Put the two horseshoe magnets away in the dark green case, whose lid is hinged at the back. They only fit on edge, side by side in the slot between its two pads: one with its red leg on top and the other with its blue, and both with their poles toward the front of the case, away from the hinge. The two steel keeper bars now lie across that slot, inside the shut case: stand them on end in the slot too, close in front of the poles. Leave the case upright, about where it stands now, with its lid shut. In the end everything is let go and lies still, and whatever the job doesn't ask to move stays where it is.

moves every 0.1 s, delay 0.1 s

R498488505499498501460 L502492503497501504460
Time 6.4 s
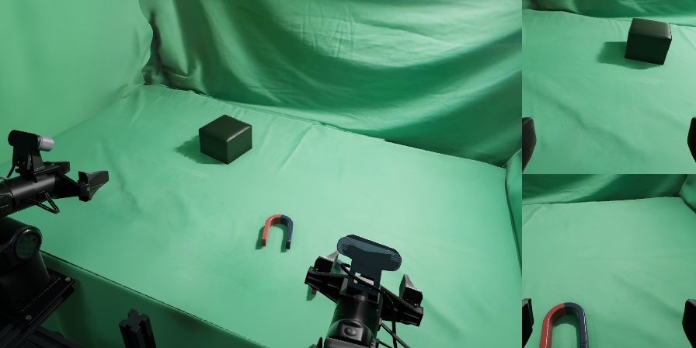C537 R541632366534531589592507462100 L414632427546529584589490455100

R496475510497496502460 L505483506494502507460
R493454524496494504460 L513469517489506513460
R492438536495492504460 L521459527486510516460
R491438550494491505460 L528461536486512515460
R494459537496494503464 L523474529490511509463
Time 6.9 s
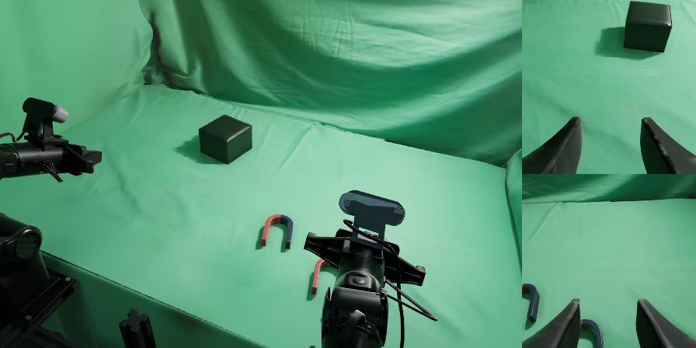C537 R539618374526538589594508468028 L418623433545548576587497450030

R493465541496494504480 L527478535490512508479
R491467551495494504500 L534484547488515508500
R488463565494492504500 L540486560487518508500
R484470573495492504500 L541497565489519505500
R482479576494492503500 L540505566490519502500
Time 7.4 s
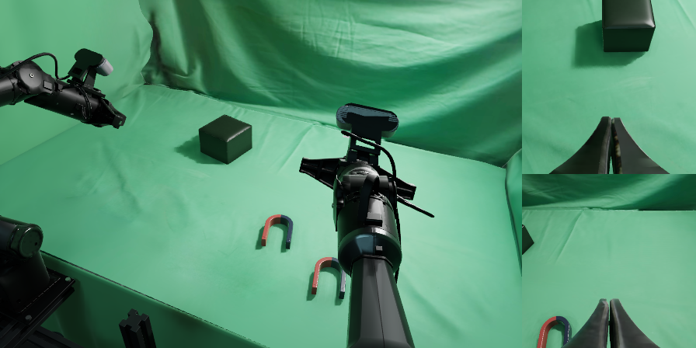C537 R535603395515547587597512477000 L431616453550566556576498435000

R478491576494492503500 L537517565491519500500
R477499576493493503500 L536522565493519498500
R473508574493493503500 L532530563494518496500
R470513573494493503500 L530535561496517495500
R467521570494494503500 L526542557497517493500
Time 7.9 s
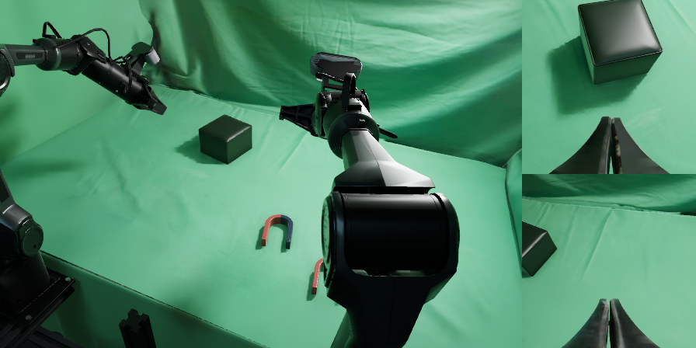C537 R525604431503558581598513487000 L446629483562573530555488417000

R466526567494494503500 L524545554498516491500
R464532562495494503500 L519545545499515490500
R463536558495494502500 L517543538500513490500
R461541553495494502500 L511526523501509492500
R459544550495494502500 L507509512501505495500
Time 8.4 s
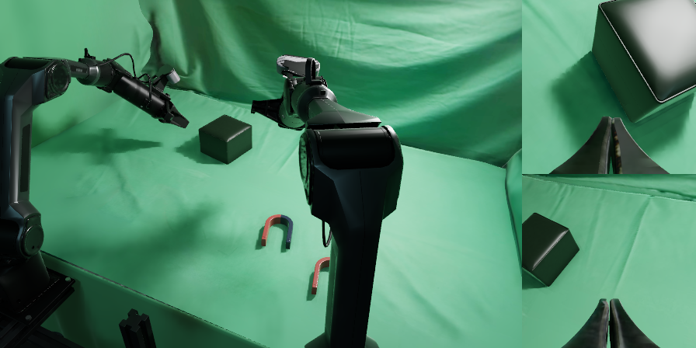C537 R512618454495565576599516494000 L452649501572568517539481410000

R458548544495495501500 L504496504501502496500
R458552540495495501500 L503492502501501497500
R459554534495495501500 L503493501501501497500
R461553530496495501500 L502493501
R472537520497496501500 L502493501
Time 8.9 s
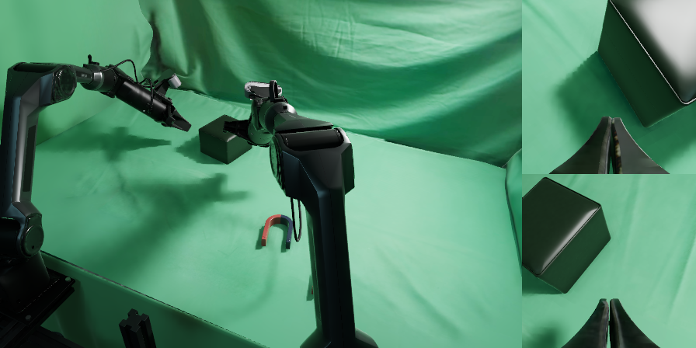C537 R495642471488572569599517499000 L453651503573566516537480409000

R482521512 L502495500
R491504506 L501497500
R496495505
R498492503
R498493503
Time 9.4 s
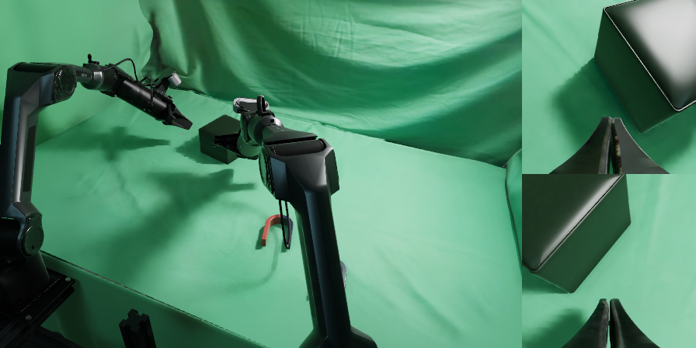C537 R489652474486574566598517501000 L454650503575564515536480409000

R498494502
R498494502
R498495502
R498496502
R499497501
hold
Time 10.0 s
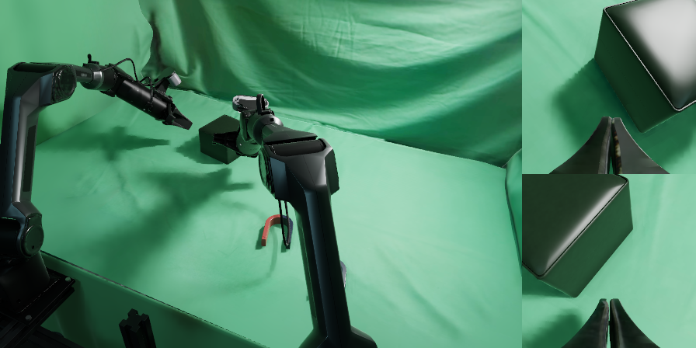C537 R489651475486573567598518502000 L454650503575564515536480409000

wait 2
R497499504502500499500 L506500497504503501500
R494498508505499498500 L512500494508505502500
R488500512506499500500 L515504491512509503500
R485504515507500501500 L518507488514511504500
R485507513505500501500 L518508487513511504500
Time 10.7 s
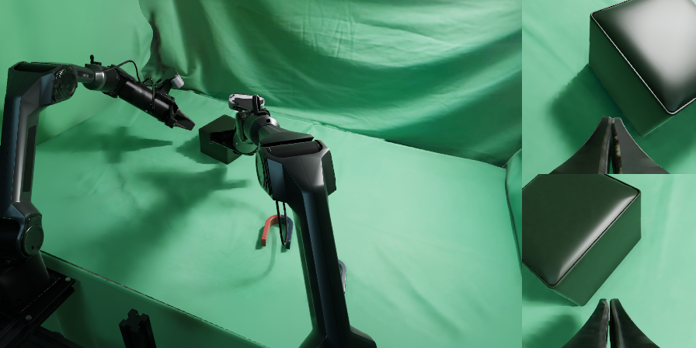C537 R486650477485570570598517504000 L456651502575564515529489405000

R486509511 L516508488511509504500
R489506510 L514505489508505503500
R490503509 L513503490505503502500
R492500507 L510502490
R492499506499501501500 L511502488500501502500
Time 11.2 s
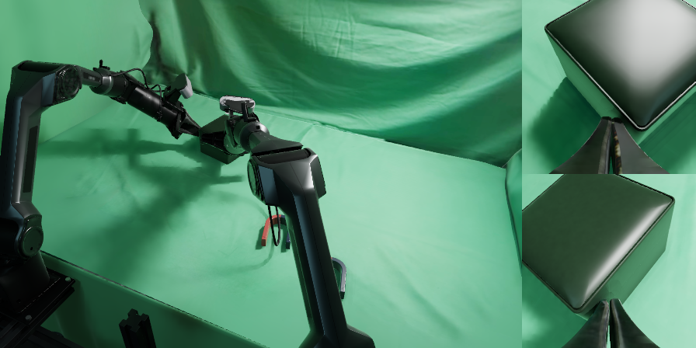C537 R481653481485568572598518504000 L461653499574565516520502402000

R497493507 L513493487499502501500
R502486508501501501500 L516485486498504500500
R504481507 L516480486498505499500
R505478508 L517475487498505499500
R505476508 L514473491498504499500
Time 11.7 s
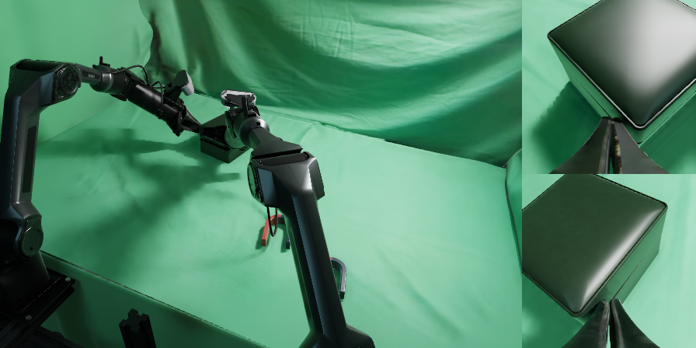C537 R483649483487570571598517501000 L461649499573566519522503403000

R504475507 L510473494498503499500
R504475505503500501500 L506481496498503500500
R504475502504500501500 L502489498497503501500
R507482497503500501500 L495493502498500502500
R511486493 L489496505498498502500
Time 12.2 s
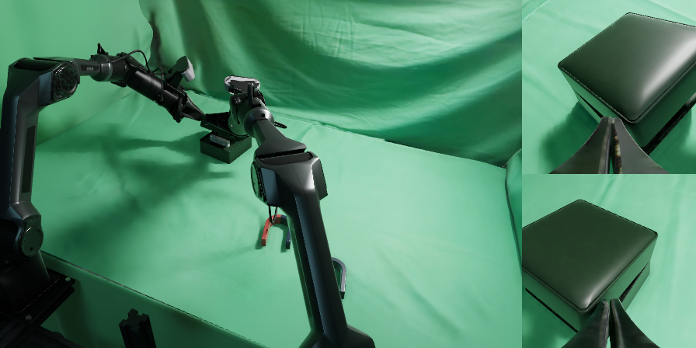C537 R484641485486568572598518502000 L462641501574565517520502402000

R513493490 L486503497495491507500
R516499489 L486506488492485512500
R517503489500501500500 L487513476490474517500
R515504488 L491519468490466519500
R512502490500500500500 L501524466494464515500
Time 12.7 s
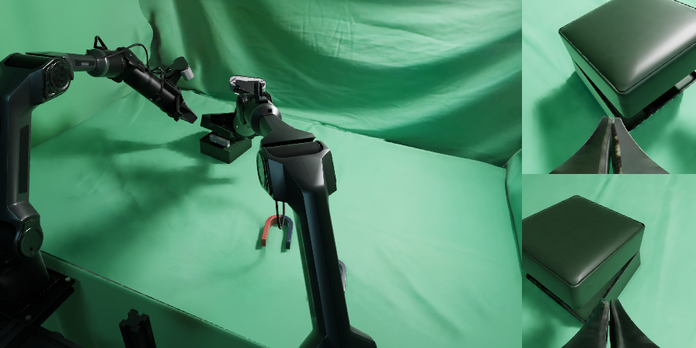C537 R488641479486568572598518503000 L458644494557579523543496410000

R510500492 L508525469499465511500
R508498496 L517521481504470503500
R507497498 L523515492508473496500
R505497500 L519506500508482493500
R505497500 L514501502506490493500
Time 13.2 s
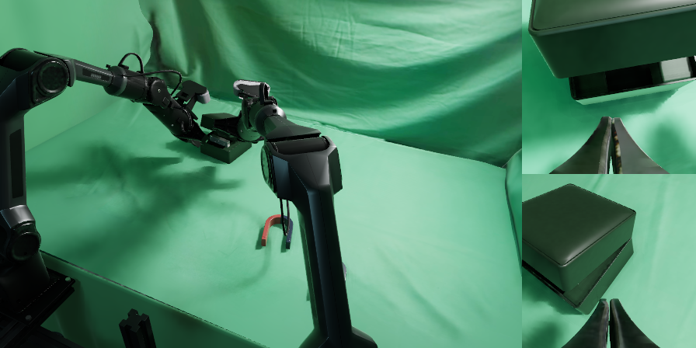C537 R489641477485568571598518504000 L463652485537583542574501432000

R505498501 L508500502504497496500
R505498501 L505501500502499498500
R504498501 L504502499
R503498500 L503503498
L503503498
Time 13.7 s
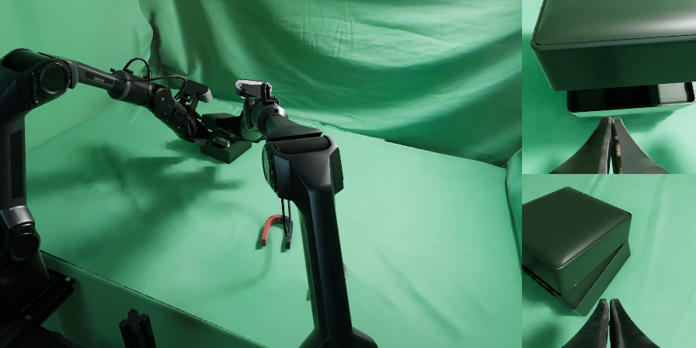C537 R490641477485568572598518503000 L465651486538580547578499438000

L503503499
L502502499
L501502499
hold
hold
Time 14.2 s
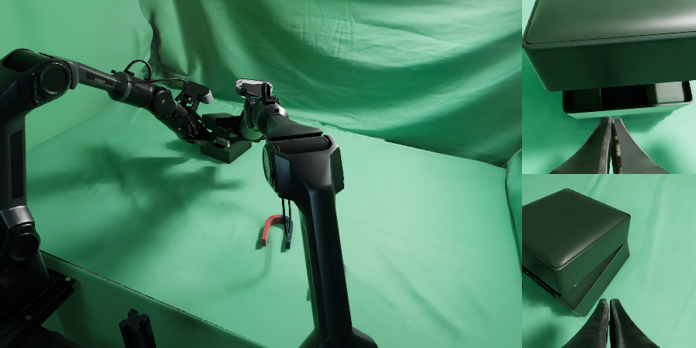C537 R491641477485567572598518503000 L465652485538579548578500437000

hold
hold
R500501500499500501522 L506498504501499499500
R500501500499500501522 L511497507502497498500
R500501500499500500514 L516496510503496498500
L519494512503494498500
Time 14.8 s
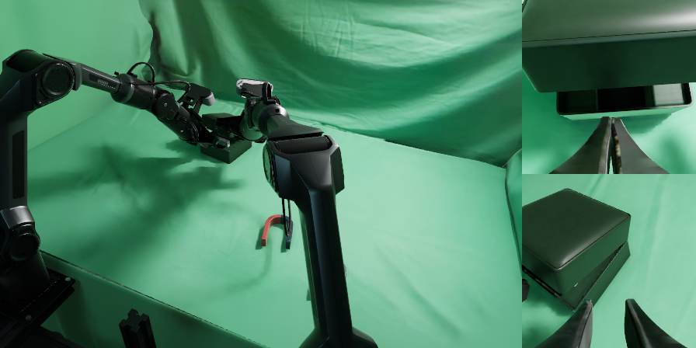C537 R491641477485567572598519503021 L468653486537579549579500439000

R500503498498500500500 L518480513504495497500
R501504497496500499500 L514468513505497496500
R505504495496497498500 L510466516505498496500
R508503494496495497500 L510467520504499497500
R510503494497493496500 L512463526505499496500
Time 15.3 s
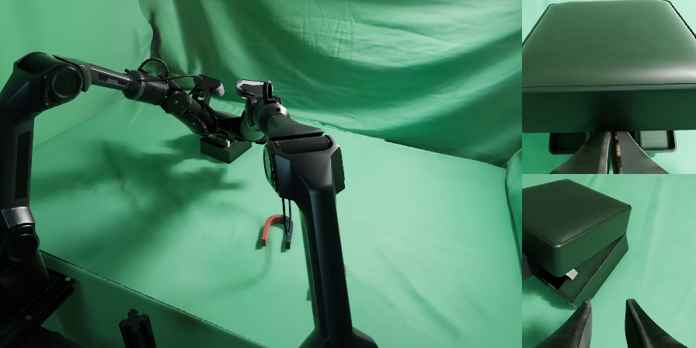C537 R492642476484570569598517505021 L474646491538575554582501442000

R510502493497492496500 L512465530505498496500
R507503495498490497500 L512470533505498496500
R504506496498489497500 L513474535505498496500
R501506498499489497500 L514479533505499496500
R499505499499488497500 L513484531505499496500
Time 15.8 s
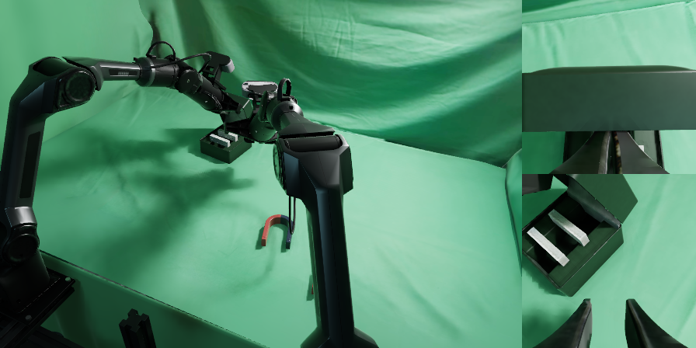C537 R495642475479572566598514516021 L481637502541569559582501443000

R496504501500488498500 L511488521504500497500
R495504503501487498500 L510490513502500498500
R493504505503487499500 L503487503502500498500
R490505506503486499500 L497484496503500498500
R487505508505486499500 L480486484502496493530
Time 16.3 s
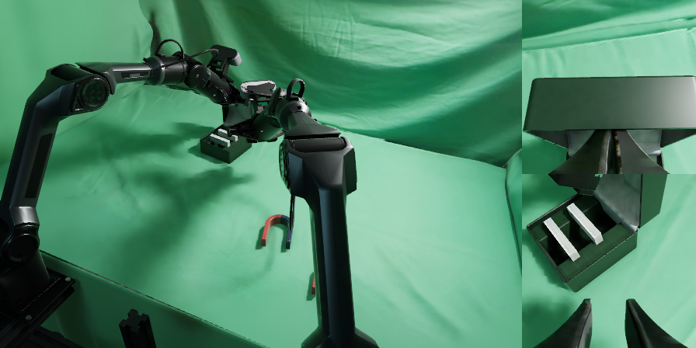C537 R494642476470571564594511533021 L485635508543566562582501443000

R485504509505485499500 L466487474501493488530
R482503511507485499500 L456490466497487476521
R481503512508484500500 L452490463494483467500
R477501513510485500500 L453490463491482460500
R483502509507490500500 L468489472493487468500
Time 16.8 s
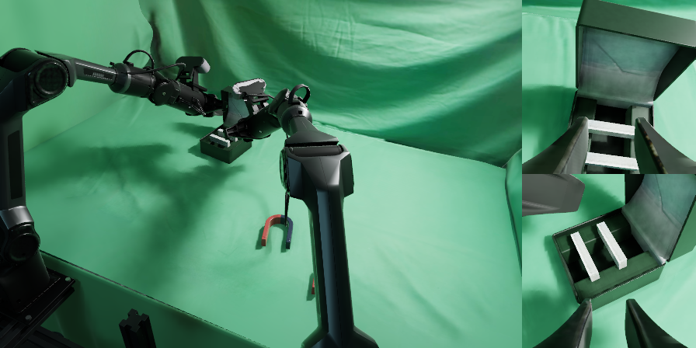C537 R488642480457564563585505552021 L471635494549558565586477455030

R480501509508491501500 L469489466490488462500
R482505511508494503500 L468491454485490457500
R485510514509496504500 L465494445479489449500
R489510511507498504500 L469495441474491447500
R492508507504499503500 L474495440472493447500
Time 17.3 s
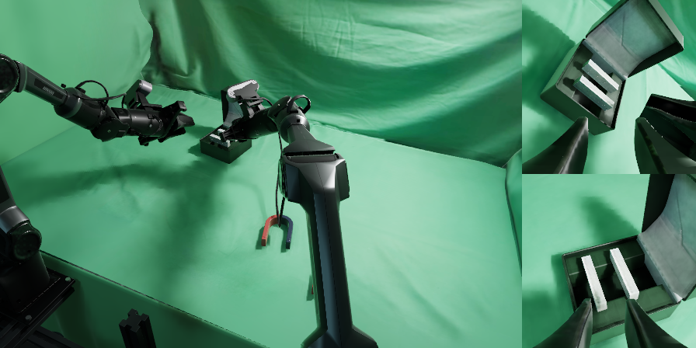C537 R483644485450555566580501560021 L456634475565540564563424484030

R494504503 L481494452476496458500
R495501502 L487493465481498468500
R495501501 L493492483491499483500
R496501501 L496493494497499492500
R496502500 L497494501
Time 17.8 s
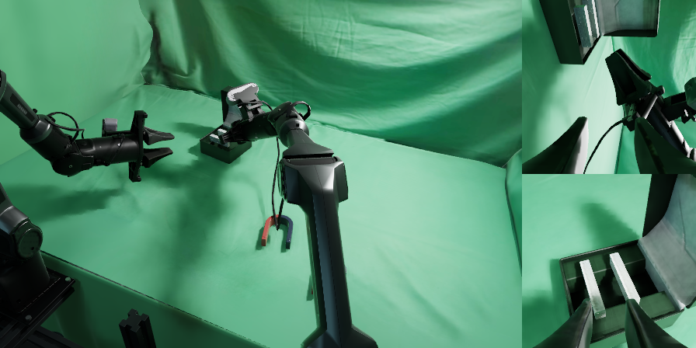C537 R482645486448553567580501561021 L450634458577525559520403514030

R496502500 L497495502
R497502500 L497495502
R498501500 L497496502
L498497501
hold
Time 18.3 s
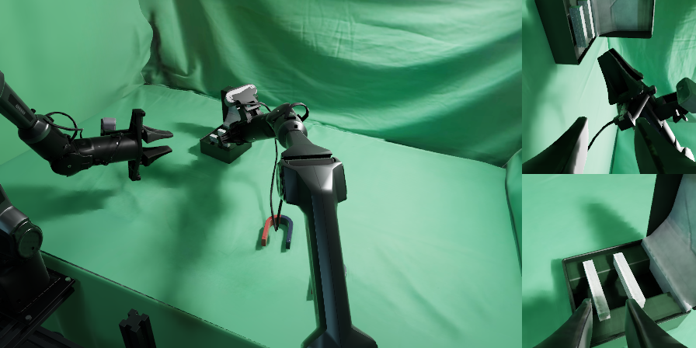C537 R481645486448553567579501561021 L450633458577523559519403514030

hold
hold
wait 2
R502505502502498501500
R503510503503495503500
R492515504505493504500
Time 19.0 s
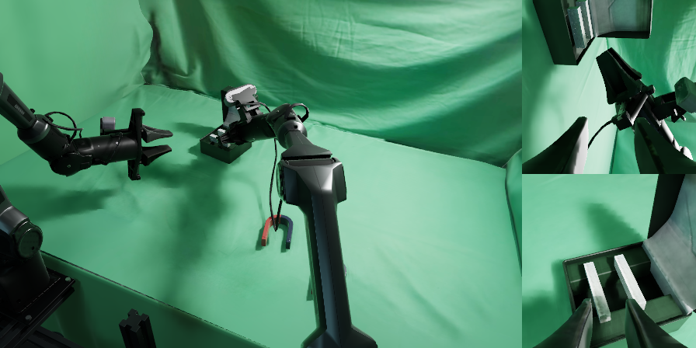C537 R480646487446550567578500562021 L450632458577523559519403513030

R483519505505493505500
R483518507505495504500
R487516509504498503500
R491510506
R494505503
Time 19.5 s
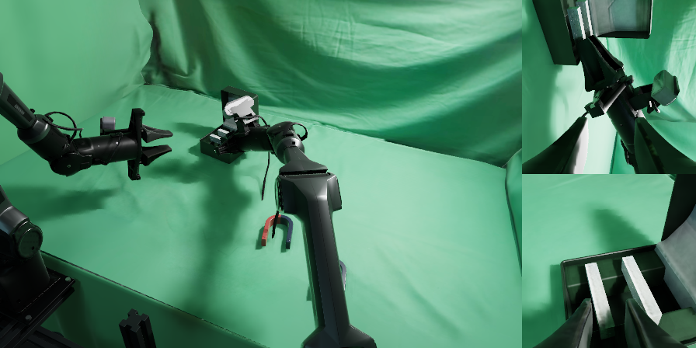C537 R477653490441544568575500566021 L450632458577523559519403513030

R497501501
hold
hold
hold
hold
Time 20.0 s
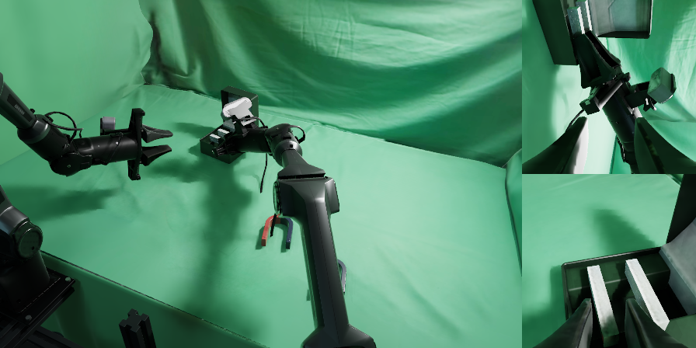C537 R476653491440543568575500566021 L450632458577523559519403513030

R499501499499499500479 L502502506
R500502499499499500479 L504504511501500501500
R503500499500500499491 L505508518500500502500
R506498499500500498491 L506509523499499502500
R512493499500501498491 L508506525
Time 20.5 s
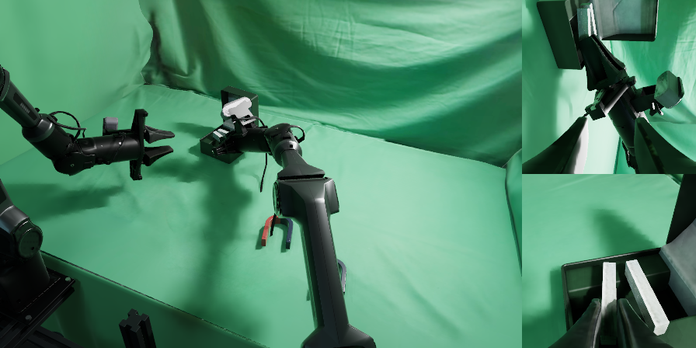C537 R475653491440543568575500566010 L450634460577524559520403514030

R516487499 L508505524
R507477488498497502491 L509504524
R497466477496493506491 L509503523500500499500
R475461457493486512491 L507502518
R458460442491480518491 L505501514
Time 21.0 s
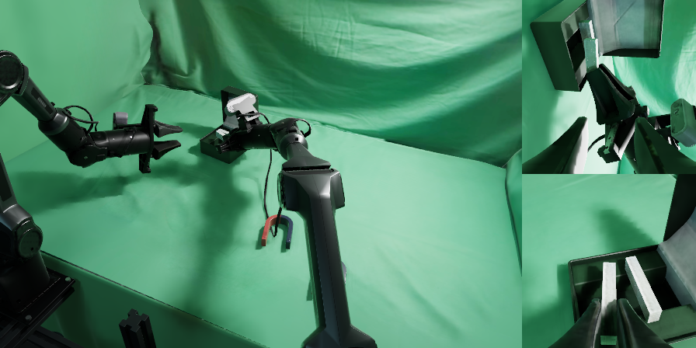C537 R477649486438545564573504568010 L453636469576525560521403514030

R461468448493481517491 L504500509
R469476459496485513491 L503500506
R483484477498492508491 L502501504
R493489489500496504491 L502501503
R498491495501498502491 L502501503
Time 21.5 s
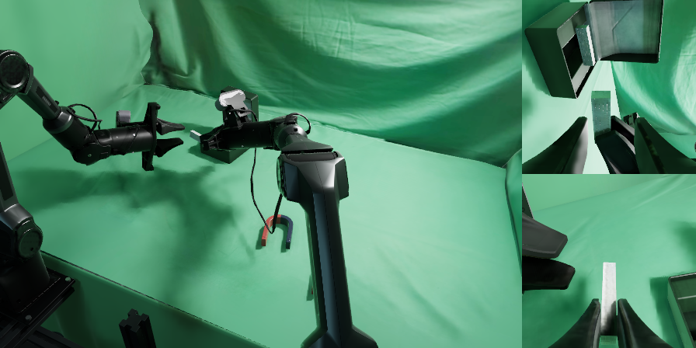C537 R466640471420537548558523578010 L454636471576524560520403514030

R499491496 L502501502
R499491496
R499491497
R499492498
R499495498
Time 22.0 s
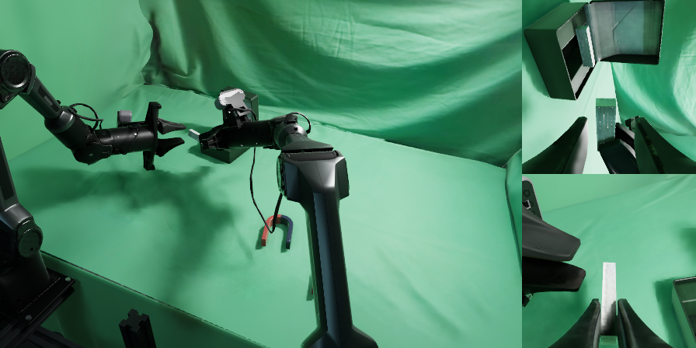C537 R465638470420536547556522579010 L454636472576524560520403514030

R500498499
hold
hold
hold
L505500502500501502500
L511500505500503504500
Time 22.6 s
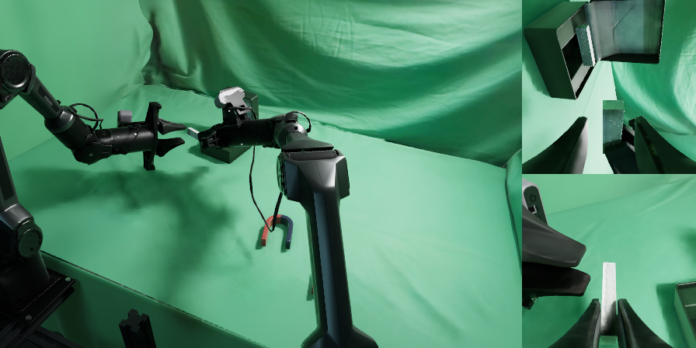C537 R465637470419536547556522580010 L455636472576525560520403514030

L514502510500502504500
L515504512500502503500
L512504508
L508503505
L505502501
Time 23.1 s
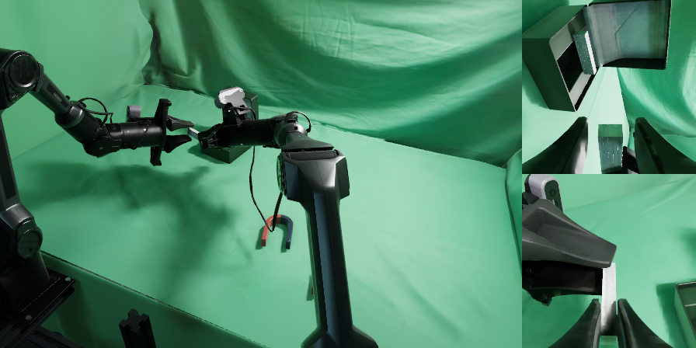C537 R465638470419536547556522580010 L459638477576528558525404513030

L504500500
L503499499
L502499500
L502499500
L502499500
L502499499
hold
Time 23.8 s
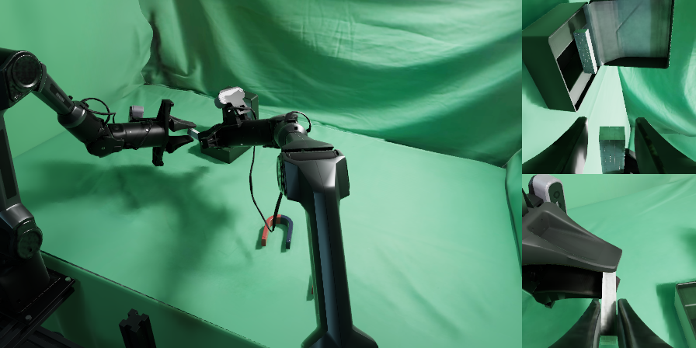C537 R465638470419536547556522580010 L460638477577528558525404514030

hold
hold
hold
L500500500500500500470
L500500500500500500470
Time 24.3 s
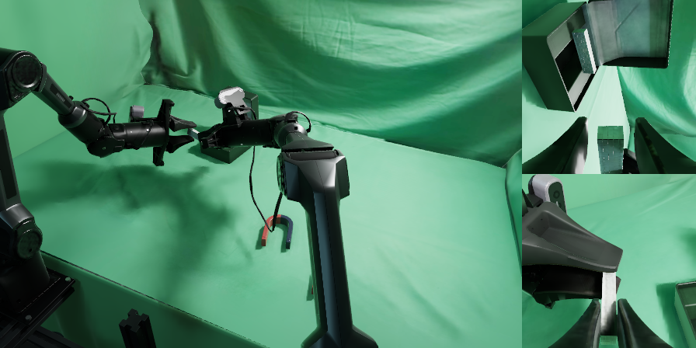C537 R465638470419536547556522580010 L460638477576528558525404513023

L500500500500500500485
L500500500500500500486
R500500500500500500515 L500500500500500500486
R500500500500500500515 L499500500500500500486
R500500500500500500511
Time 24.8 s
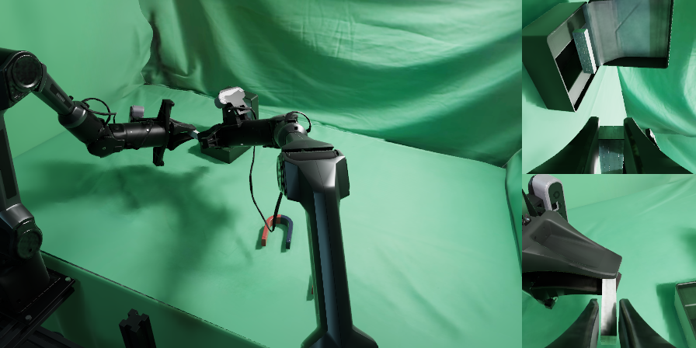C537 R465637470419536547556522580017 L460638477576528558525404513015

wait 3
R507502501499501500500
R515503501498502500500
R528503498498504498500 L501499501502500501490
R539501495499505496500 L501499502504500502490
R544509509499510494505 L506498507516501512490
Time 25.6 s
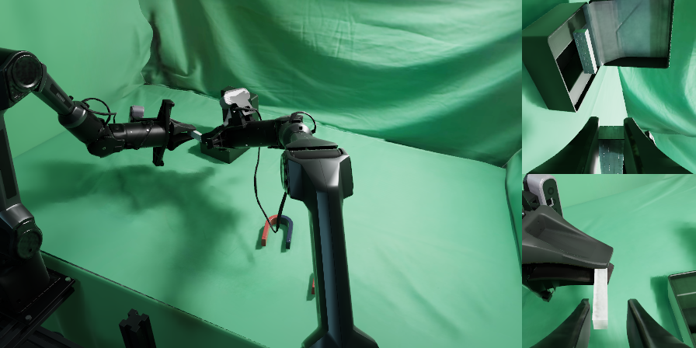C537 R469638469420537548558524578023 L460638477576528558526404513015

R546519527499515492505 L510498512527501520490
R544528540499519491500 L514496517536502529490
R542532545500520491500 L515495520540501533490
R532527535500515493500 L516494521540501537490
R523519523500511495500 L516495521539501538490
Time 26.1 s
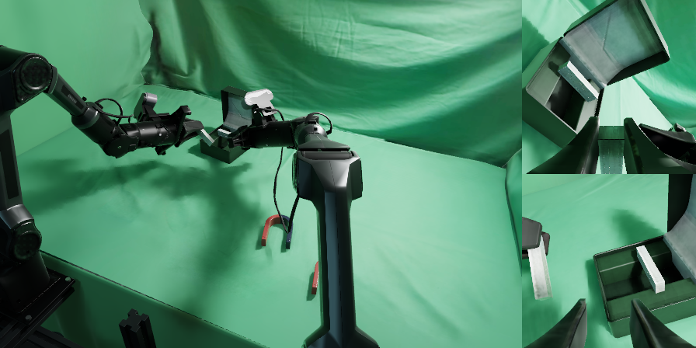C537 R485644480434543562573517566027 L464638481570527567555421474015

R513511513500506497500 L516497521537501540490
R508505508500503498500 L517499521535501542490
R505504505 L516502519530501540490
R505505504 L514504517525501537490
R505506503 L509503511515501523490
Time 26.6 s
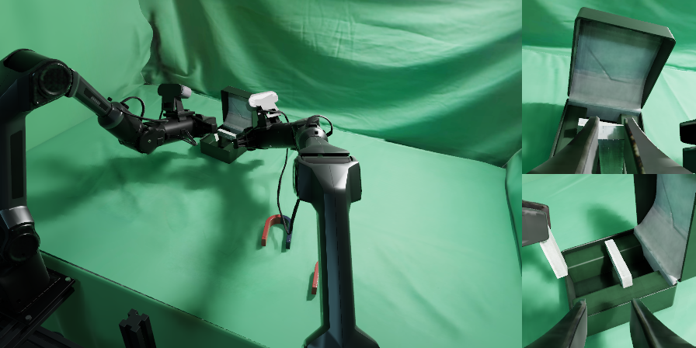C537 R488647483439545565577515562027 L471639490558527577582483445015

R505505503 L505501505508501512490
R504505502 L503498502503500503490
R504503502 L504497501
R503501502 L504496500
L504496500
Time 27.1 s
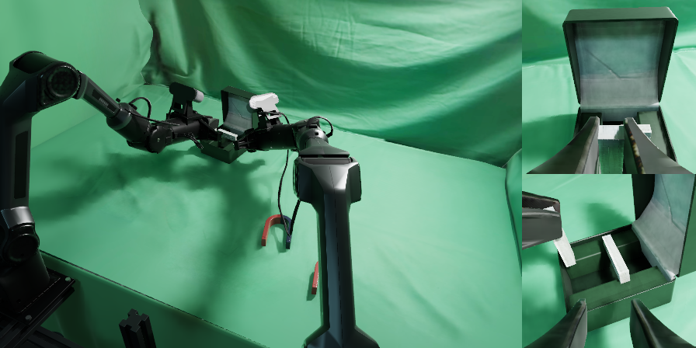C537 R489648484440546565578515561027 L472641492554528579582502443015

L503496500
L501497501
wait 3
L494509502498499501490
L488519503496497501490
L488525502496498502490
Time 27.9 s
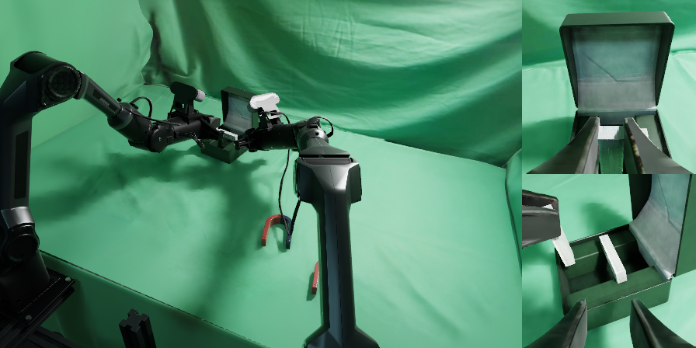C537 R489648484440546565578515561027 L472641492554528579582502443015

L490528500497499502490
L493525499499500501490
L495522499
L497516499501501500490
L498510500
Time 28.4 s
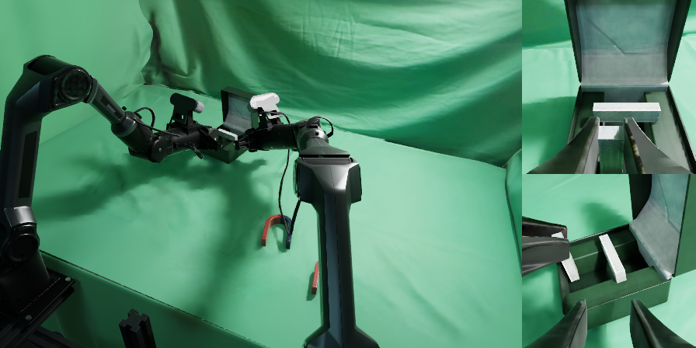C537 R489648484440546565578515561027 L471649492553530579583501444015

L498506499
L497505499
L496504499
L496504499
L496504499
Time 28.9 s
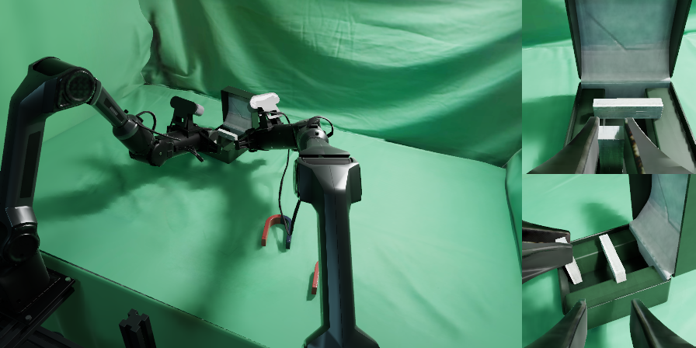C537 R489648484440546566578515561027 L471650493553529579583502444015

L496504499
L497504499
L498503499
L499502499
L499502499
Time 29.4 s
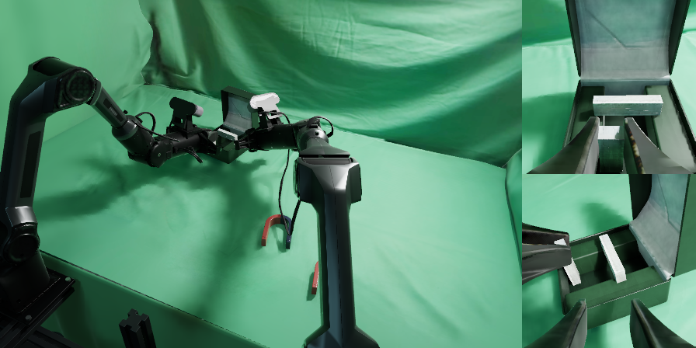C537 R489648484440546566578515561027 L470651492554529579582502443015

hold
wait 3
L500500500500499500514
L500500500500499500505
L499500501
hold
